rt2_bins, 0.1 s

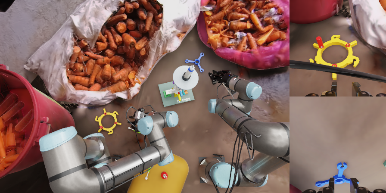R 573 -327 81, 57 40 -72, -50 86 8, 28. L 285 170 95, 8 67 -74, 97 -21 -8, 26. Camera 139 92 1265, 24 0 -97, 0 -100 0

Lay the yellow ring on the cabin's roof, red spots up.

0 130 129 127 127 129 127 174 127 130 127 127 127 128 179
